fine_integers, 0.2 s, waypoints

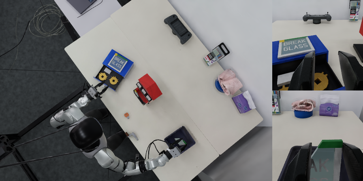R 388 -343 158, 99 2 -12, 1 -100 -1, 33. L 226 202 141, 100 1 -2, 1 -100 0, 27. Camera 229 -99 1504, 9 12 -99, 80 -60 0
38850,-34338,15835,-23381,-29,-20691,3315,22575,20153,14148,-22354,-95,-21907,2694

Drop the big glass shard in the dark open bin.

38855,-34344,15897,-23381,-29,-20691,4800,22577,20144,14144,-22367,-108,-21919,2762
